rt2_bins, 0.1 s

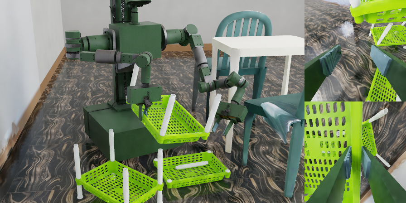R 556 -230 482, -3 -6 -100, -2 -100 6, 17. L 700 110 398, 29 -73 -62, -95 -31 -8, 60. Camera 1907 -905 1111, -83 44 -34, 47 88 0

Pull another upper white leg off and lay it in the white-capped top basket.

0 128 128 128 128 128 128 255 133 129 137 123 126 130 77
